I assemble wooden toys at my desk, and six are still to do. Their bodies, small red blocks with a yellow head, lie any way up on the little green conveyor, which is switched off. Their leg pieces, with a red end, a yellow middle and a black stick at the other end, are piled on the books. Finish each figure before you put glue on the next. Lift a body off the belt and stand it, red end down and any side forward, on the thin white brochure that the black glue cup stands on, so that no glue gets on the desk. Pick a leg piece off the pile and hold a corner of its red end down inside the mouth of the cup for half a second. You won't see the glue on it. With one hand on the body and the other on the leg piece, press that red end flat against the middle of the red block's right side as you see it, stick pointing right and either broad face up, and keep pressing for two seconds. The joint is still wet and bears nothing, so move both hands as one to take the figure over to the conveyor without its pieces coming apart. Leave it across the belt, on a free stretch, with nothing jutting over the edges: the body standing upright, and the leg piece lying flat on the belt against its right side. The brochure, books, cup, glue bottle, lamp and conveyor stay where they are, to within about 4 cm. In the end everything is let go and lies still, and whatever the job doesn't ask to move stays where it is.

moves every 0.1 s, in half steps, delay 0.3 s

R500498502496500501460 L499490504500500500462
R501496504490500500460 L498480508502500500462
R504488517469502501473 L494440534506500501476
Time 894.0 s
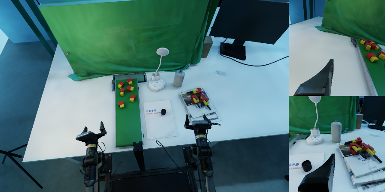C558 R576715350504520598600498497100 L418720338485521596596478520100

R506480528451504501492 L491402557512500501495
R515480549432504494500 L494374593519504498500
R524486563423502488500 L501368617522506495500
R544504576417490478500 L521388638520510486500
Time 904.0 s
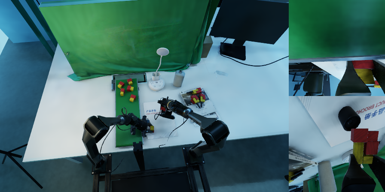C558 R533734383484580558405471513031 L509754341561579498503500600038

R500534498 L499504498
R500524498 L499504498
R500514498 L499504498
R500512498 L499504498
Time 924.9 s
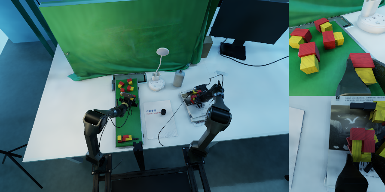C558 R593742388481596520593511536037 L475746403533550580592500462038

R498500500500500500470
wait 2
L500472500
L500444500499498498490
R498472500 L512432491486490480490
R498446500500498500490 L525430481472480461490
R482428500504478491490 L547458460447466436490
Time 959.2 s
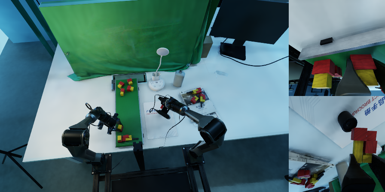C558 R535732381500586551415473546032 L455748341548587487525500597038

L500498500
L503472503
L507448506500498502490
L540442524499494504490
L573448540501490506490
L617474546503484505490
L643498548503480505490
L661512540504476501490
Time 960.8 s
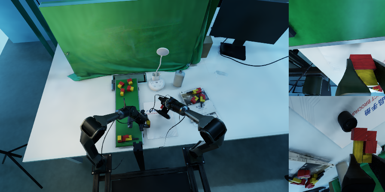C558 R535732381500586551415473546032 L506749347549587496505502600038

L508514502
L506508501
L504502501
hold
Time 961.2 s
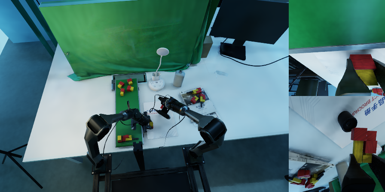C558 R535732381500586551415473546032 L508754347550586497503501600038

hold
hold
hold
hold
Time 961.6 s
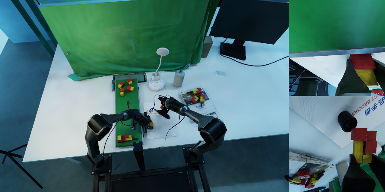C558 R535732381500586551415473546032 L509755347550586497503501600038

hold
R502506500500498498490
R504510501503496497490
R502520500 L500500498501500502490
R502528500
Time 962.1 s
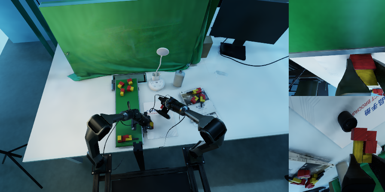C558 R535732381500586551415473546032 L509755348551586498503501600038

R500534500
R498542500
R499536498
R500528498
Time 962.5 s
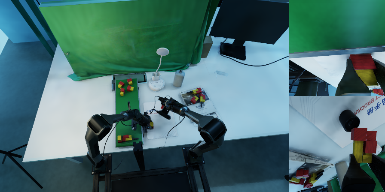C558 R536734382500585553414473543032 L509755348550587499503500600038

R500518498
R499514498
R500512498
R501512496
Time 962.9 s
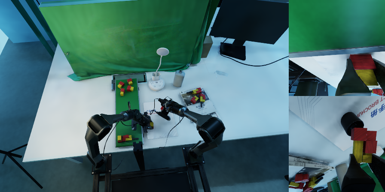C558 R536737382500585553414473543032 L509755347550587499503500600038

R501512496
R500510498
R500508498
hold
R500502500
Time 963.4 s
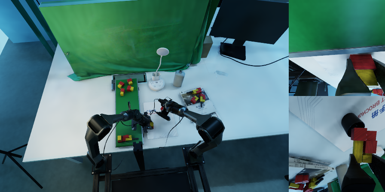C558 R536738381500585553414473544032 L509755347550587499503500600038

hold
R500482498
R500462498
R499458494497506505490
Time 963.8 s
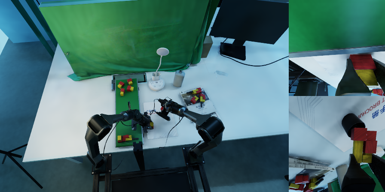C558 R536739382500585553414473544031 L509755347550587499503500600038

R498454491495512511490
R496474466482536533490
R493490441470558550490
R487514408450580562490 L500496500
R482534385437592567490 L500494500
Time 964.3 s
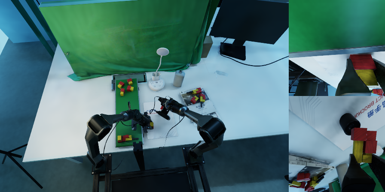C558 R535735380499587550417472548032 L509755347550587499503500600038

R480552366426596561490 L500492500
R478560359422594553490 L502492500
R478558386436572536490 L502492500
R479554417451552523490 L502492500
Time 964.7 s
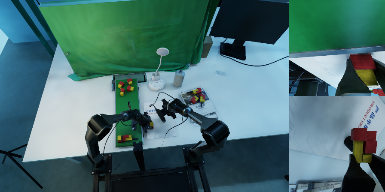C558 R534739367488595529455469584031 L509755347550587499503499600038

R480550456472528514490 L502494500
R480550481488514507490 L502492500
R484532498497506505490 L502494500
R487514503 L502494500
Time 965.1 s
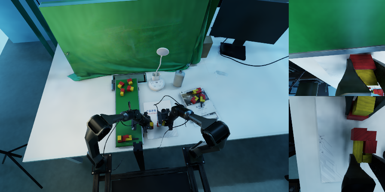C558 R531749349477597503495496600031 L509755347549587499504499600038

R490502500 L501496502
R492498498 L501496502
R492496498
R492496498
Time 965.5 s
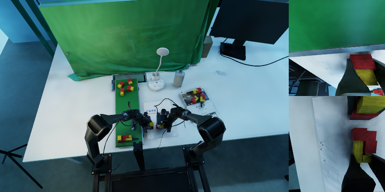C558 R530755348476597501501499600031 L509754347549587499504499600038

R493496496
R495496497
R496498499
hold
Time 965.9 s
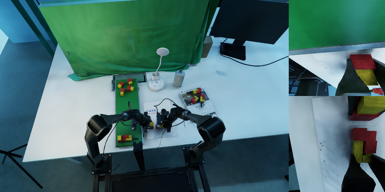C558 R530755348475597501500499600031 L509754347549587499504499600038

hold
hold
hold
R496500501500502498490 L500502500
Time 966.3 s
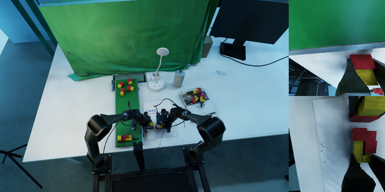C558 R529755348474597501500499600031 L509754347549587499504499600038

R493500503 L500504500
R487500503503502497490 L500510500
R484500507 L500516502
R481498510504502499490 L500516502
R480498516506502501490 L498518500
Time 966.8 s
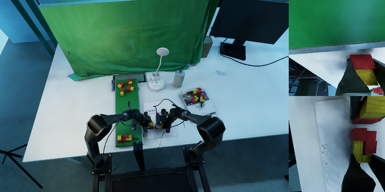C558 R528755347474597500500500600031 L509754347550587499503500600038

R481496520507502504490 L500518500500502500490
R480494522509502506490 L504518499
R483492521509502506490 L509516498502502499490
R483490519507502506490 L513516497
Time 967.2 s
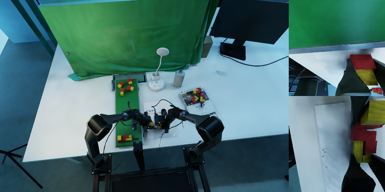C558 R526755347476597501500499600031 L509754347551586498503500600038

R483492519507502506490 L513516497
R483492519507502506490 L511514496
R483490519507502506490 L511514496
R483490519507502506490 L511512496
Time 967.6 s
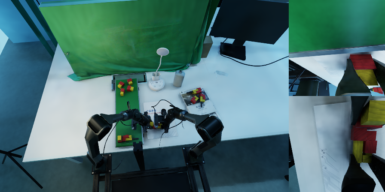C558 R526755347476597501500499600031 L509755348551586498505499600038

R483490519507502506490 L511512496
R483490519507502506490 L511512496
R483492519507502506490 L511514496
R483490519507502506490 L511514496
R483490519507502506490 L511512496
R483490519507502506490 L511512496
R483490519507502506490 L511512496
R483490519507502506490 L511514496
R483492519507502506490 L511512496
R483490519507502506490 L511512496
R483490519507502506490 L511514496
R483492519507502506490 L511514496
R483490519507502506490 L511512496
R483490519507502506490 L511512496
R483490519507502506490 L511514496
R483490519507502506490 L511514496
R483490519507502506490 L511514496
R483492519507502506490 L511512496
R483490519507502506490 L511512496
R483490519507502506490 L511512496
R483490519507502506490 L511514496
R483490519507502506490 L511512496
R483490519507502506490 L511512496
R483492519507502506490 L511512496
R483492519507502506490 L511514496
R483490519507502506490 L511512496
R481482518507502506490 L511494496
R482472516507502506490 L509476498
R470444513507502506490 L499450496502498499490
R461418509507502506490 L489426493
R439410504505500505490 L466422488503498497490
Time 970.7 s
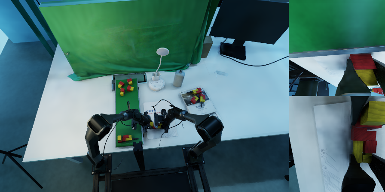C558 R526755347476597501500499600031 L509754348551586499503500600038

R422416498504500507490 L448428484502496499490
R407440494504498507490 L435454480500496498490
R401462493504498507490 L427476477500496500490
R418478499504500507490 L447494481
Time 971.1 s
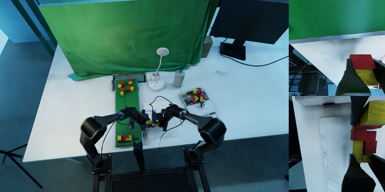C558 R521746347476597501498498600031 L504745348551586500502499600038

R418486499504500507490 L446500483500498498490
R410486497504500509490 L441502482499498498490
R422486500504500509490 L450502484
R417486497504500509490 L446502483499496498490
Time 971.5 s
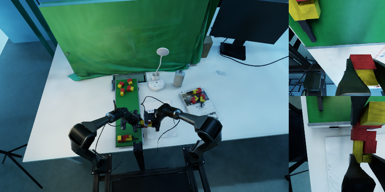C558 R509741345476597501495498600031 L492740345550587501499499600038

R408484497504498509490 L439502481
R420484498504498507490 L451502482
R417484497504498509490 L447502481498498500490
R409484495504498509490 L439502479498496500490
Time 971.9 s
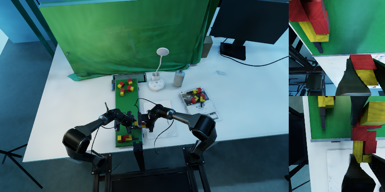C558 R498741343475597500494498600031 L481740343550586503497499600038

R421484496504498509490 L449502480
R417484493504500509490 L447502479
R417484493504500509490 L447502479499500498490
R425484495504500509490 L453502481
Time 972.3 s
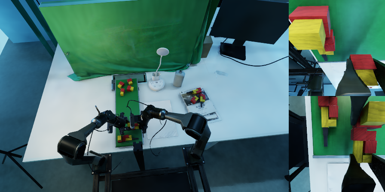C558 R488741342475597500491498600031 L471740341550587504494499600038

R431486496502498509490 L462504479497500497490
R437486495502500509490 L468506480
R449488498503500507490 L477506482
R461496499503502507490 L492514484
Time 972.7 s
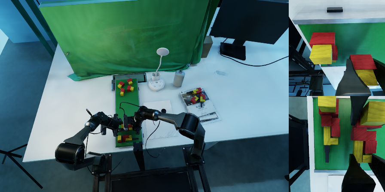C558 R478741340475597500489498599031 L461740339550587505492498600038

R469502503504502507490 L501520486
R472506504504502509490 L505524487
R474506506504502509490 L504524491
R475508509506502510490 L506524493
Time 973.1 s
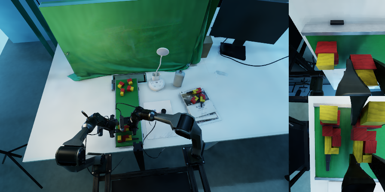C558 R473742339475597498488498599031 L457741338550587505491499600038

R475510509506502510490 L508526492494500499490
R476510507504502509490 L509526490494500499490
R478506507504502509490 L509522490494502499490
R478500507504502509490 L509516490495502497490
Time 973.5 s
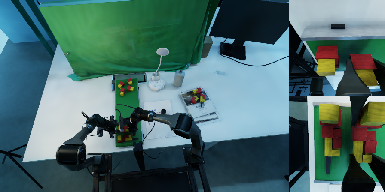C558 R473744339476597498488499599031 L456744338550586506491498600038

R478496507504502509490 L511512490495502497490
R478494507504502509490 L509510490495502497490
R478492507504502509490 L509510488495502497490
R478492507504502509490 L509508490495500497490
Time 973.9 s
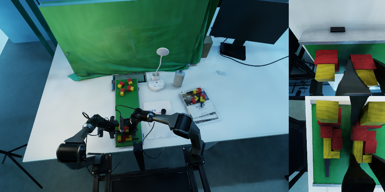C558 R473746339476597499488498599031 L456746338550587506491498600038

R480492508504502509490 L509506490495500497490
R480490508504500509490 L509506490495502497490
R478490507504500509490 L509506490495502497490
R478490507504502511490 L509504490
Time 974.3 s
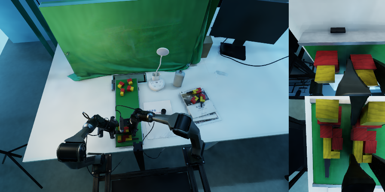C558 R473747339476597498488499599031 L456746338550587506491498600038

R478488507504502511490 L509504490
R480490508504502509490 L509504490
R488492505503500507490 L506502493496500499490
R495496503501500502490 L503502497498500500490
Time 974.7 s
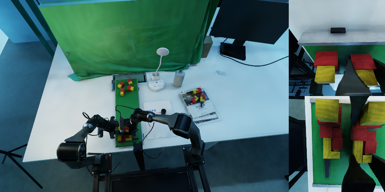C558 R473747339476597498488499599031 L456746338550587506491499600038

R497502503 L502506499
R500506502500500500490 L502510500
R498506501 L502510500
R498504501 L502510500
R498502501500500502516 L500508500500500500516
R497502503500500502516 L500506500502500500516
R497500503500500502513 L500506500500500500514
L499508498
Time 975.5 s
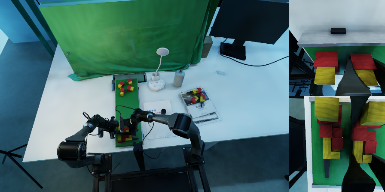C558 R473748339476597498488499599032 L456747338550586505491499600038

R504502501 L497508497
R504502501 L497506497
L499504498
hold
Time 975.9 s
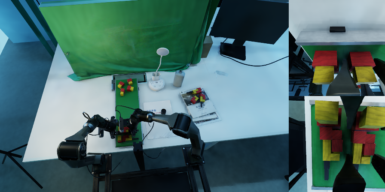C558 R472748339475597498488499599045 L457747338551586506491499600052

hold
R504480499 L490478498
R508460500 L481454495
R515420499 L472422495
R518386500 L466400496
R519382505 L473422510508502502500
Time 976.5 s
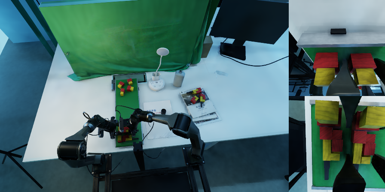C558 R472747339475597498487499599045 L456747337550586505492499600052

R519394507 L480450522515506506500
R523430518502510499500 L479476571541522518506
R526456531504518499500 L474484617565538528506
R545464570506544499515 L472486662586554543500
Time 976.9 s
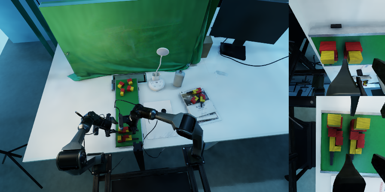C558 R473732338475597496486500599045 L451735338550587506493497600052

R561458605508568502515 L471486682594562553500
R586454633507588504508 L479482686598568564500
R599454645507598504500 L483478685596570570500
R614458642507604504500 L493476677592572579500
